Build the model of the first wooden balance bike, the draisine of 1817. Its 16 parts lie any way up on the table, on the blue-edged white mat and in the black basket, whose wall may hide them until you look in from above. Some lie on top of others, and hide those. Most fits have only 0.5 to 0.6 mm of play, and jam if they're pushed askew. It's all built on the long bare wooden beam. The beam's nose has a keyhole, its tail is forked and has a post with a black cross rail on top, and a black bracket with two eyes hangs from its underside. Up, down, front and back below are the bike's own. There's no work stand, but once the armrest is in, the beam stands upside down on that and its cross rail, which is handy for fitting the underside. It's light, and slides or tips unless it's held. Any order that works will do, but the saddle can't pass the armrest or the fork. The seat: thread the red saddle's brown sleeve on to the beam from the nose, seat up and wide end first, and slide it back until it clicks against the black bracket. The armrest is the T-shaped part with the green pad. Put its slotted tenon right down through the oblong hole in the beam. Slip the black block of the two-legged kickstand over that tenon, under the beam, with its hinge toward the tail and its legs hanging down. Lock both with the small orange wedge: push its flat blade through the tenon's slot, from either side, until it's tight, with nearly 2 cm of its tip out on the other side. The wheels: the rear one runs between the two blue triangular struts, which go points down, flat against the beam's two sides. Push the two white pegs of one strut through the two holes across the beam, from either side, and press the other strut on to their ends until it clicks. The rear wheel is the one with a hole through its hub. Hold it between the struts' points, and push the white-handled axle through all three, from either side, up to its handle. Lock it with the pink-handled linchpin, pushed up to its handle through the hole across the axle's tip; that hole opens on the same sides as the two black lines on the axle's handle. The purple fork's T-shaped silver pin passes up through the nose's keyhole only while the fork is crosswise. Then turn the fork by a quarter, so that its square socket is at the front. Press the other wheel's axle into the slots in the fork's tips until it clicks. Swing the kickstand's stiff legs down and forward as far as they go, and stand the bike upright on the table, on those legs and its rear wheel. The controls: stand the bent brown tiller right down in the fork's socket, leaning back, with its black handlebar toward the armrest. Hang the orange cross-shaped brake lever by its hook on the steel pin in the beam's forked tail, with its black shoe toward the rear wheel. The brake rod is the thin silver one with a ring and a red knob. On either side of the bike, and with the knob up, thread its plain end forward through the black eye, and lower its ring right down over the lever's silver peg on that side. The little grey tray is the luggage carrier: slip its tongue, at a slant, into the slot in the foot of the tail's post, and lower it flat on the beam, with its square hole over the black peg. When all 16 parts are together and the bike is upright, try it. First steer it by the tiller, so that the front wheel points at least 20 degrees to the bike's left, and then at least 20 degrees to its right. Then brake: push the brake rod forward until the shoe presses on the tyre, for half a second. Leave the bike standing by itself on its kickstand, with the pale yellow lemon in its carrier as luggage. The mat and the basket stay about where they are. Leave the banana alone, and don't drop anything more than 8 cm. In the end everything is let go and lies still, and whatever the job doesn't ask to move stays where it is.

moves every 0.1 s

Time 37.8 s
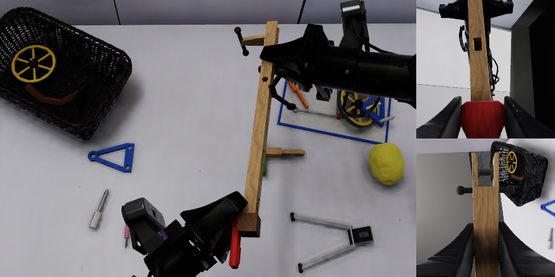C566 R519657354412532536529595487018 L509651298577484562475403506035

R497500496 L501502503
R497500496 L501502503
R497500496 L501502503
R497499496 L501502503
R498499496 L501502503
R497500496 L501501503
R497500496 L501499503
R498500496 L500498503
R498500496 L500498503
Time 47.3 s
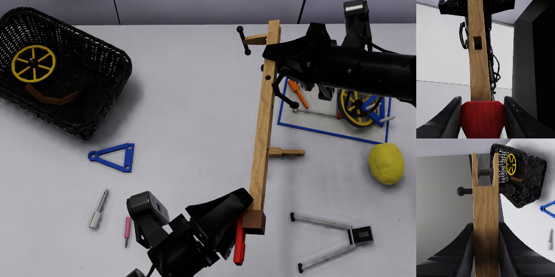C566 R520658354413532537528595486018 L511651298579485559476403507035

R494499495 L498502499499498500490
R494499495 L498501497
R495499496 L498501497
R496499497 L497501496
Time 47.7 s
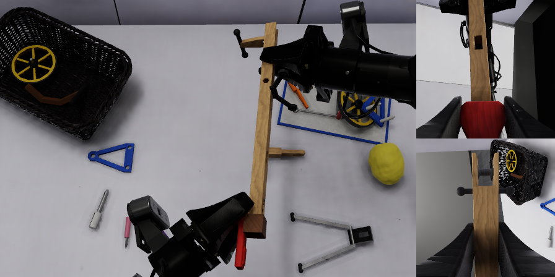C566 R518658353412532535529595486018 L511651297579485560477403507035

R498499499 L497501495499498499490
L496502493499497498490
L495502492498497498490
R503499504 L495502495499498498490
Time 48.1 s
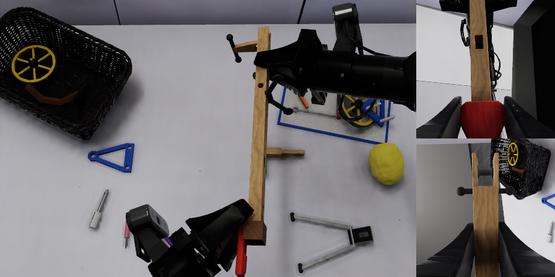C566 R516658351411531532529595487018 L511651295577485562476403507035

R506499506500503500490 L496501498
R507499507500504500490 L496501499
R507499507500503500490 L497501499
R507499507501503500490 L497501499
R505500505 L497501499
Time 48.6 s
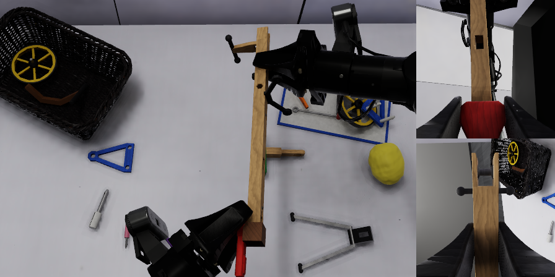C566 R516657351411531532529595488018 L510651295577485562476403507035

R505500505 L497500499
R505500505 L498500499
R504500505
R503500504
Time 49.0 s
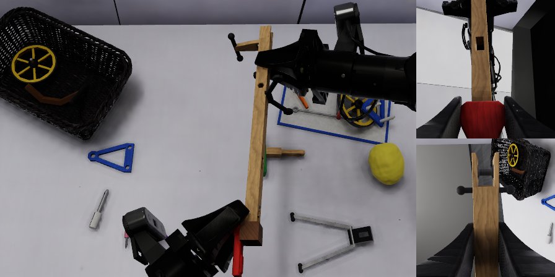C566 R517657352411531533529595488018 L510652295576485563475403507035

R502500503
R501500503 L500498500
R501500503
R501500502 L500498499
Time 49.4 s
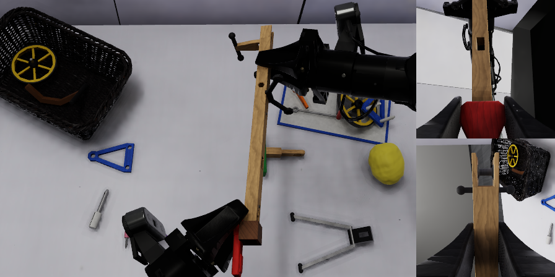C566 R517657352411531533529595488018 L509652295576485563475404508035

R501500502 L501498499
R501500502 L501498499
R501500502
R501500502 L501498499
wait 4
L500500500500502500490
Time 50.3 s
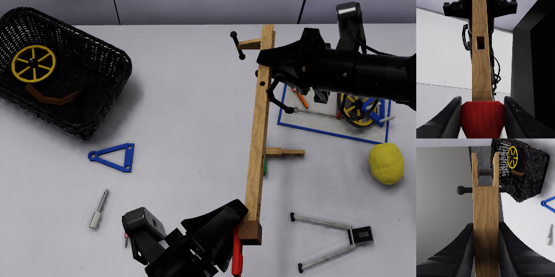C566 R518657352411531534529595488018 L509652295576485563475404508035

L500501501501505501490
L501501500502505501490
R498501499 L501502500503504501490
R498501499 L501502500503500500490
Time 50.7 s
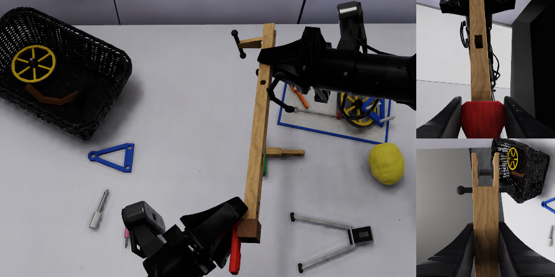C566 R518657353411531534529595488018 L509652296578483560475403506035

R498501499 L501502500502498500490
R498500499 L500502501500496500490
R498501499 L500502501498495501490
R498501499 L500502503495497501490
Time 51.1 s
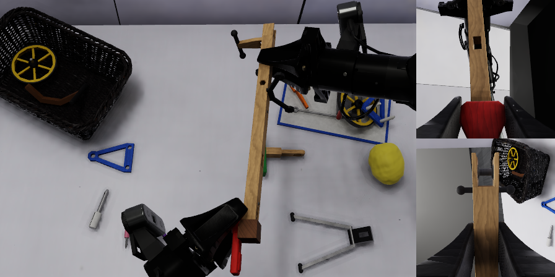C566 R518657353411531534529595488018 L509652296576483562475403504035

L500502505494499501490
L501502505495502501490
L502502504497505500490
L503502504500505500490
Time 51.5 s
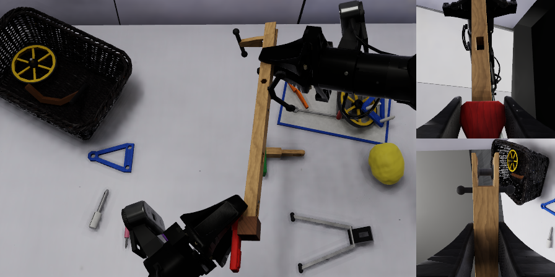C566 R518657353412531535529595488018 L509652297578485561475403508035

R498500497 L503501503502504500490
R498500497 L502502502503501500490
R499500498 L502502502503498500490
L501502502501496501490
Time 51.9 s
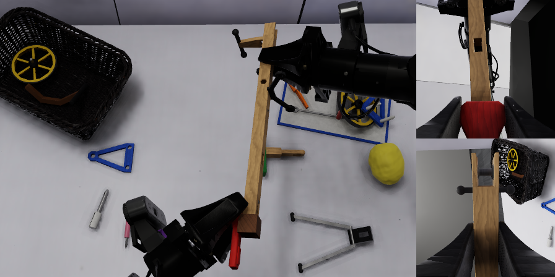C566 R518657353412531535528595487018 L509652297578482560474404505035

L500502504499494501490
L501502505498497502490
L501503506498500502490
L501503505
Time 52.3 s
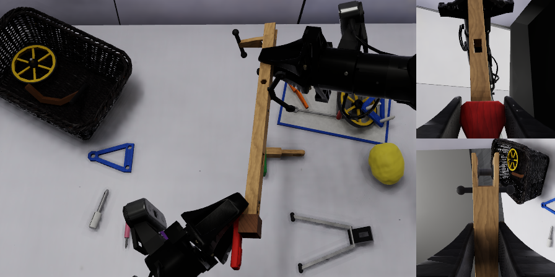C566 R518657353412531535528595488018 L510652298578483561474403506035

L501503505
R498500499 L501503504
R499500499 L500502504
R499500499 L500502504
L500502504
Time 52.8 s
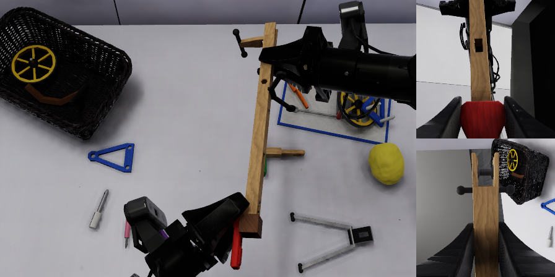C566 R518657353412531535529595488018 L510652298578484560475403506035

L500502504
R499500498 L500502504
R499500498 L500502503
R499499498 L500501502
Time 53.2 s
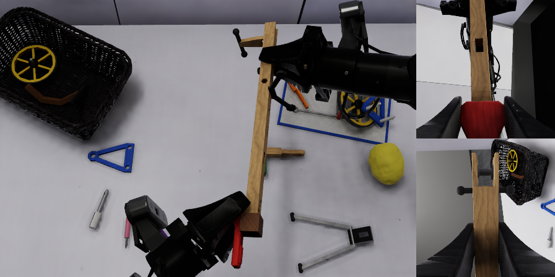C566 R518657353412531535529595488018 L510652298578484560475403507035

R499499498 L499502502
R499500498 L499501502
R499500498 L499501502
R499500498 L499501502
R499500498
R499499498
R499500498
R499499498 L499499501
R499500498 L499498501
R499500498 L500497501
